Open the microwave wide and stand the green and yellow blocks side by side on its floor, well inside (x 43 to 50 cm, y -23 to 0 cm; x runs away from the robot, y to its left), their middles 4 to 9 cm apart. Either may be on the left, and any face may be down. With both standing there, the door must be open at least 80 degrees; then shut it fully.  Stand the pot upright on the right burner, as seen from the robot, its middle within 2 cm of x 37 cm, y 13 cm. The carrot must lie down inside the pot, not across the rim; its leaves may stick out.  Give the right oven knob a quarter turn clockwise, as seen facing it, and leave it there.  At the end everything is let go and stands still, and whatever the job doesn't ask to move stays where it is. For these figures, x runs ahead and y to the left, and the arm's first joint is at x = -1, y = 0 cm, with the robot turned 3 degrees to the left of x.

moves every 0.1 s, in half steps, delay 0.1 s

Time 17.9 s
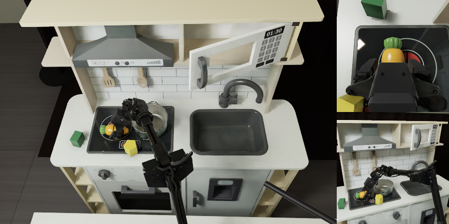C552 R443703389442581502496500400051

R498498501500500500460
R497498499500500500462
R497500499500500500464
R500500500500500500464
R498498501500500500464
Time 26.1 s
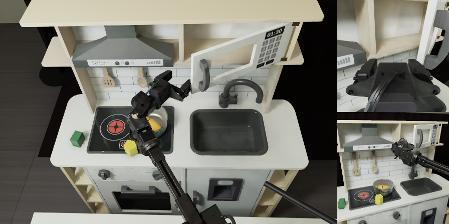C552 R501636381560508580420504560051

R548490424504502505500
R551490427
R555490430
R559490430505504502500
R564492437505506502500
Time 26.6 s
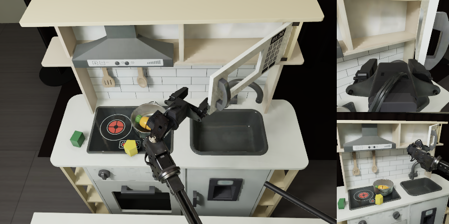C552 R511635365560509580420503560051

R570492441505510502500
R573492442503514503500
R576494445503518503500
R578494448504520500500
R577496451504522500500
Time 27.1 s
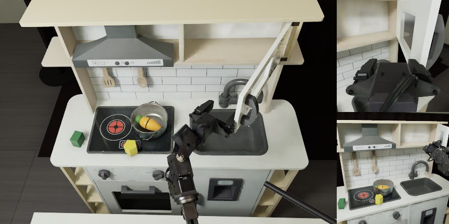C552 R525635354563509577422502563051

R580494454504524500500
R582496458502524499500
R576498460502524499500
R565498465503522501500
R554498474500518500500
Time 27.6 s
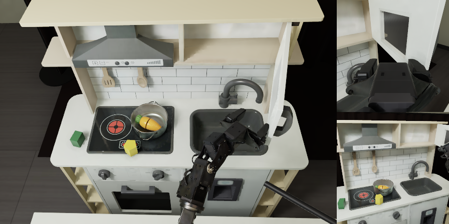C552 R541635347571509570430501571051

R546498480500516500500
R537498486500512500500
R528498490502508499500
R525498491502508499500
R520498491500508500500
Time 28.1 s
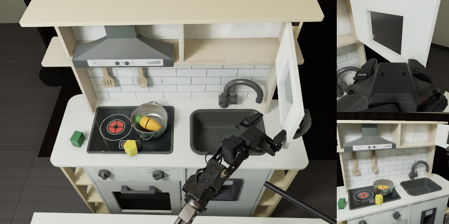C552 R549635344576509565435501576051

R521496493500506500500
R519496494
R521496493502506499500
R516496493500506500500
R508496494
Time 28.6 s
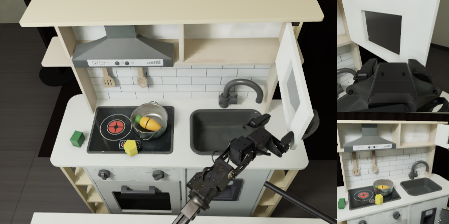C552 R553635343577509563437501578051

R505496496
R503496497
R503496497
R503496497
R503496497
R503498497
R503498497
R503498497
R503498497
R503496497
R503498497
R503498497
R482504504
R459510511501502502500
R435514522501492502500
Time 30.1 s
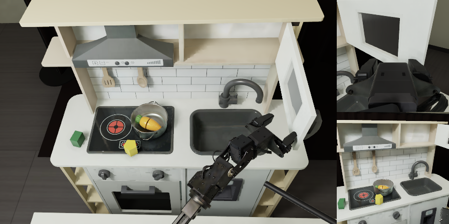C552 R553635343580509560440501580051

R424522525499486503500
R421522519499486503500
R421526519497484503500
R421530519495482504500
R422530517495482504500
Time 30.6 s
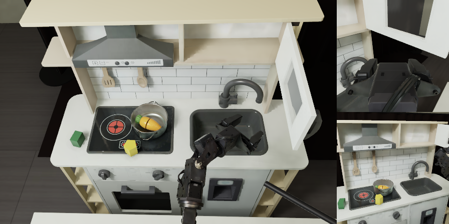C552 R537642348576514563436502577051

R424530516497482503500
R426532515497484503500
R426532515495484504500
R426532515495484504500
R428534516495484502500
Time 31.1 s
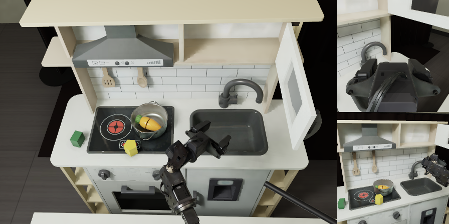C552 R520650351568520570428500569051

R428536516495486502500
R430534515495488502500
R428534516495486502500
R429536513493488503500
R431538513493488503500
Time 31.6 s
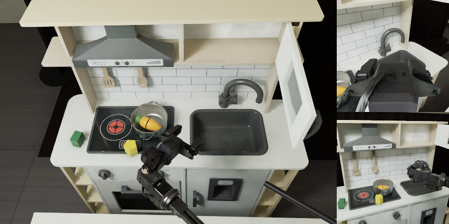C552 R502659355558526577420501560051

R431538513493488503500
R431538513493490503500
R431536513493490503500
R433536512493490503500
R433534512493490505500
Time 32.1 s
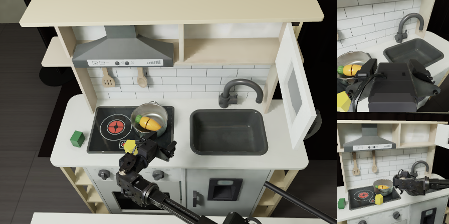C552 R487668358551533580415503553051

R431536513493490505500
R429536513494490507500
R429536512496490506500
R433536512495490504500
R436536513493490505500
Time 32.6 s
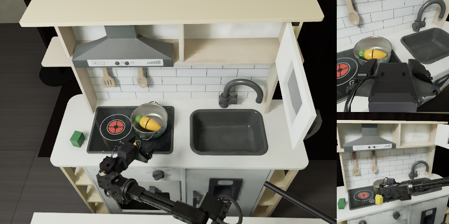C552 R472677361543538582411502546051

R448534512495492504500
R458532510497494503500
R468528507
R475524507498498505500
R480522504
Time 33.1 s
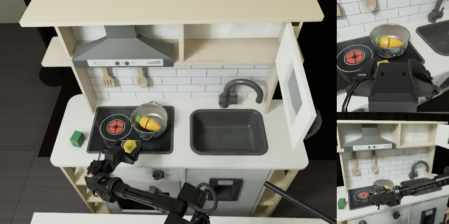C552 R461685363538542582409502541051

R485518505
R489514505499498503500
R492514506
R495506504
R497508503
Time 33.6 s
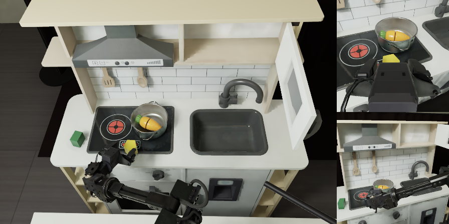C552 R458689364535544582408502539051

R497510503
R500514504
R501512506
R502508504
R502504504
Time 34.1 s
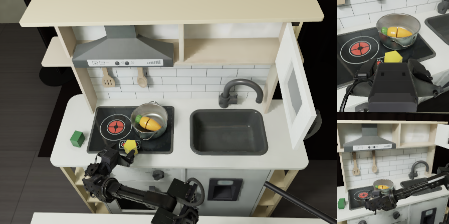C552 R457691365535545582408500539051

hold
hold
hold
R507512510
R511524519
R514528522
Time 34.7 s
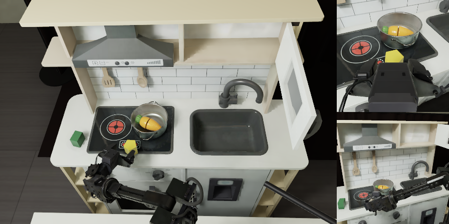C552 R457693366534545583407499538051

R513524520
R512520517
R511516515
R510514513502502499500
R510510513
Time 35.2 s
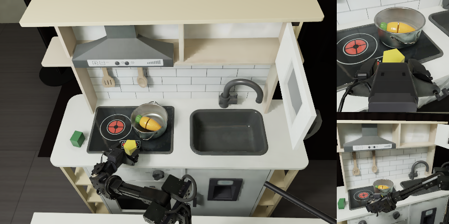C552 R459698370534545583408499538051

R508510514
R508508514
R508508514
R510508513
R506504508
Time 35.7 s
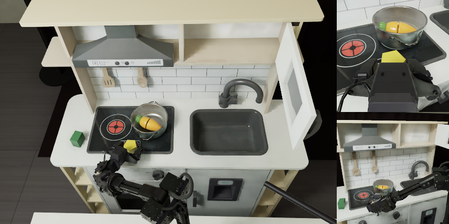C552 R460700372534544583408500538051

R504500505
hold
hold
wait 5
R500500500501500502460
R500500500500500500460
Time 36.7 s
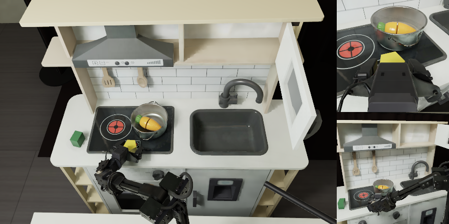C552 R461701373535544583408500539044

R500500500500500500463
R500500500500500500464
R500500500500500500464
R498478495
R496456491
R506430489
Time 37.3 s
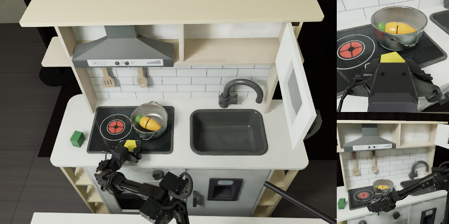C552 R461700373535544582408500539038

R516406491
R542398501502498504490
R569402513
R590406522503500507490
R596410524503500507490
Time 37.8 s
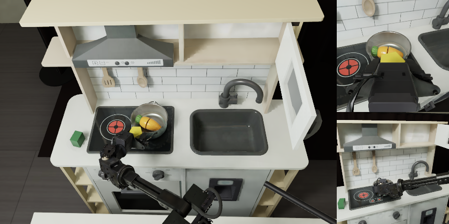C552 R470681374534545583407504536038

R598410525503502507490
R600410524504504505490
R602410523504504505490
R601414521504502505490
R602412523506502504490
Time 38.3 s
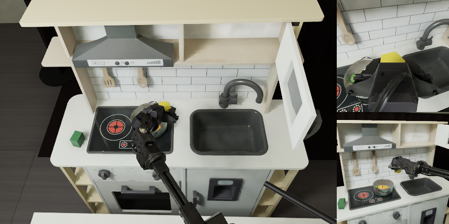C552 R491662381531547583406503533038

R602414523503504503490
R602414523503504503490
R600418524
R596426525503502501490
R595432526
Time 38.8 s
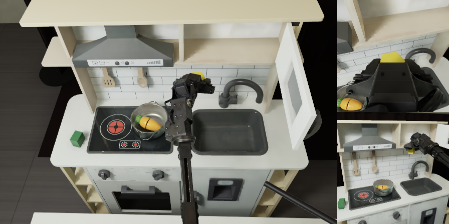C552 R513640386528544585405500531038

R586448526
R575460532498502501490
R561482545
R553496555
R538514562
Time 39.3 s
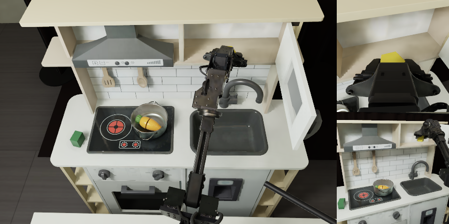C552 R531627394528543586405499532038

R528524564
R519524557
R513520549
R510518537
R507516532
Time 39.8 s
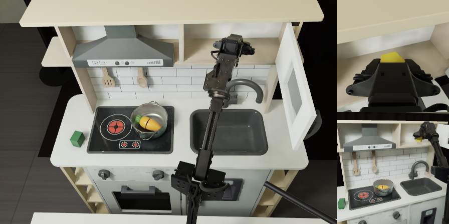C552 R537631408529544585406499533038

R504514524
R503510521
R503510516
R499508513
R500508511
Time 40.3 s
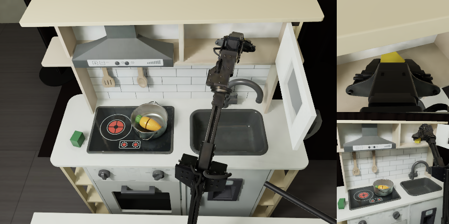C552 R539634413529545585406499533038

R500506511
R499508507
R496512506
R496508502
R495504498
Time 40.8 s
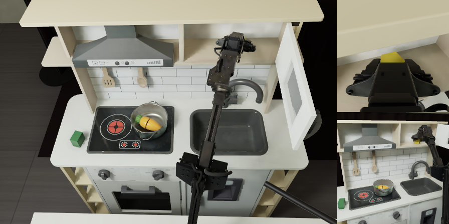C552 R540636415529544585405499533038

R496504500
R496504500
R496504500
R497504499
R496504500
R496502500
R496504500
R496504502
R496502500
R496502500
R496504500
R496502500498496501515
R496504500498496501515
R490490482500498500513
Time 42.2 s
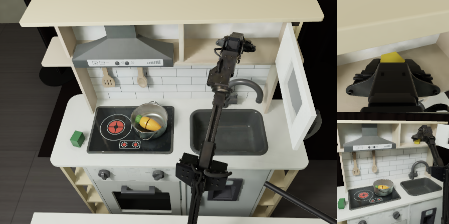C552 R540636415529544585405499532044

R483480466
R478470451
R471452434
R468458427
R468466427
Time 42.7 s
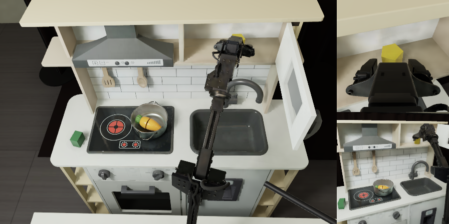C552 R537632405528546584405499532051

R459478431
R450486435
R433502453
R422510467504496498500
R418516477502492499500
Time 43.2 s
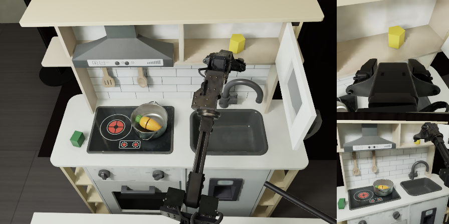C552 R528633393530547583406500534051

R418518482502492499500
R420520483504494498500
R421524484502492499500
R419526485503492501500
R419526485502494499500
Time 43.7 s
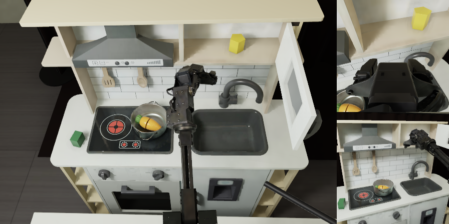C552 R512640390530547583406501533051

R419526485500492500500
R419526485500492500500
R423528484500494500500
R425530483499494498500
R423530484500494500500
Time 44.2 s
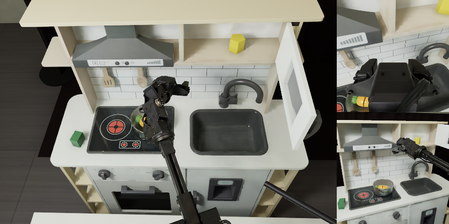C552 R495647388529545585405500532051

R423532484
R425534483497494499500
R425536483497494497500
R424538485497496497500
R424540485495496498500
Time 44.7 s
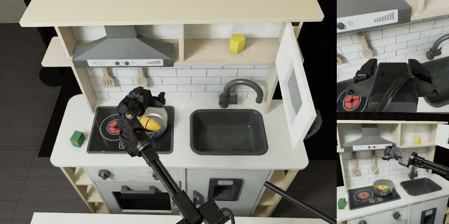C552 R479652384527543586405498531051

R425540487497494497500
R425540487497496497500
R428538486
R426538485
R424536485
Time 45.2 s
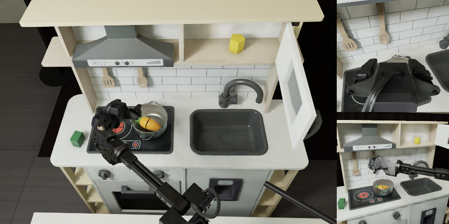C552 R461663382527545585405499530051

R426534486
R427534484
R427534484
R427534484
R426536485499496498500
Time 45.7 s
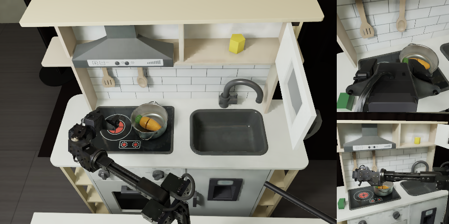C552 R446670379526545585405499530051

R427534484
R427534484
R429536483
R430538485
R432538484
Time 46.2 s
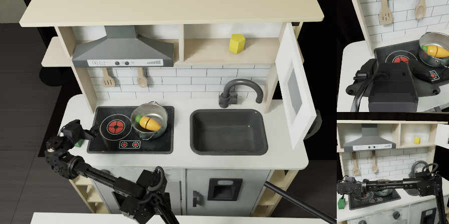C552 R430677377525545586404499529051

R436538484
R448534486
R458532490
R468528492
R474526492
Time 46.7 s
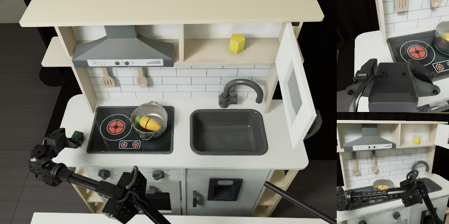C552 R418685376525545586404499528051

R480522494
R484518494
R489516494
R491514495
R493514494
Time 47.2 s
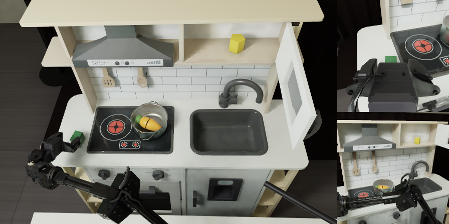C552 R415690376526545585404500529051

R492512497500498500500
R494512496
R497514497
R497510497
R496504495
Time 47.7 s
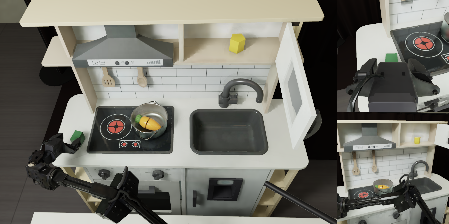C552 R414692376526545585405499530051

R498504495
R498500495
R498500496
R497502497
R496502495
R496500495
R496500495
R496502495
R496502495
R498502495
R496500495
R500512504
R503528512
R506532515
R507530516
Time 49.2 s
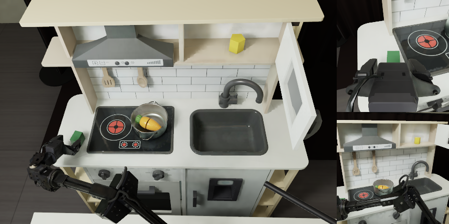C552 R414696377525545586404499528051

R507522516
R506520513
R505516511501498497500
R505514511
R505512511
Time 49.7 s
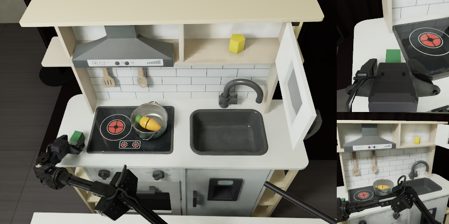C552 R415700380524544586404499527051

R505510511
R507510512
R505510511
R503506507
R502504504
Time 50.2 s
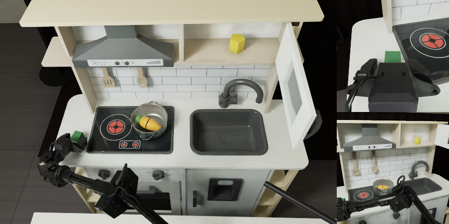C552 R416702383525544586404500527051

hold
hold
hold
R500500500500500500460
R500500500500500500460
R500500500500500500463
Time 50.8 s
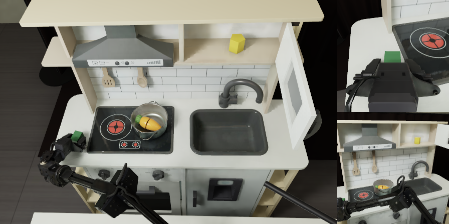C552 R416702383525544586404500528032

R500500500500500500476
R500500500500500500476
R500500500500500500476
R500478496
R498458490
R510430487
R520410487
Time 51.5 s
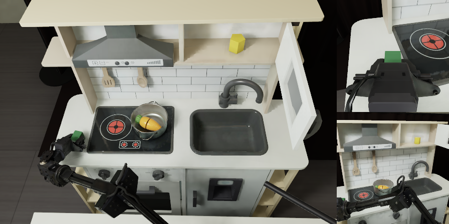C552 R416701383525544586404502527026

R553400492
R582406499500498504490
R601414506
R610416513501498506490
R611420510
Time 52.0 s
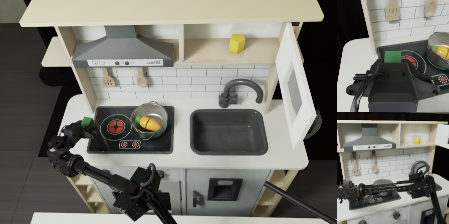C552 R432681383524544587403502526026

R611420508500498504490
R609420509
R611422508502500504490
R611424508502500504490
R611426508502500505490
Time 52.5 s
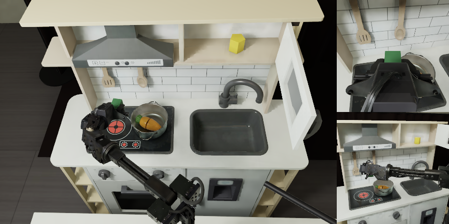C552 R457665386521545587403503522026

R612426507502500505490
R614426507502500504490
R614426507503500503490
R614424507
R614422507504502505490
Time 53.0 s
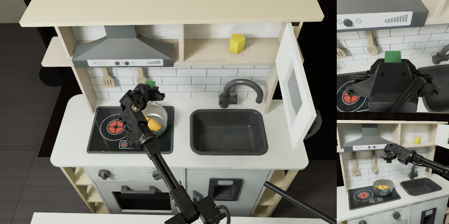C552 R484649389517548586402503518026

R614422507504502505490
R607428505505502502490
R598436505
R585452511503502501490
R575462517
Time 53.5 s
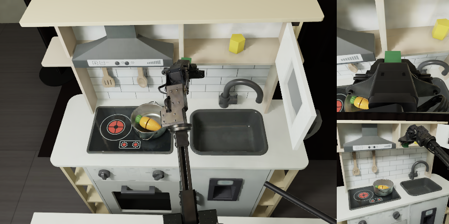C552 R505632390514544589401500516026

R564486537
R554496553
R535512561
R522522565
R510524557
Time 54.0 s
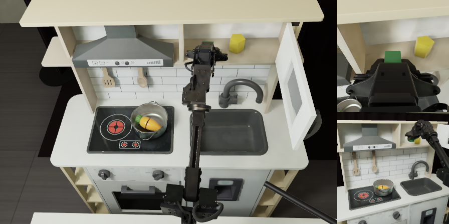C552 R518630401516544588402500518026

R506518550
R503514538
R503512531
R500510526
R501508522
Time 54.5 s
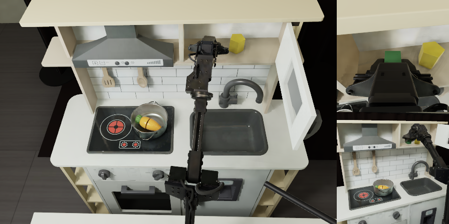C552 R520634411516546587402500518026

R498508516
R497506514
R499502512
R499504512
R498508510
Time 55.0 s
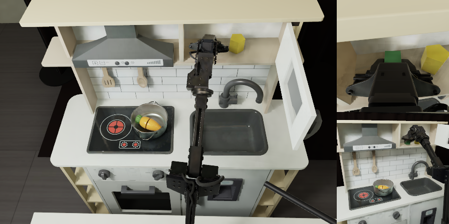C552 R521636414516546587402500518026

R498512505
R497510503
R496506500
R497506499
R496506500
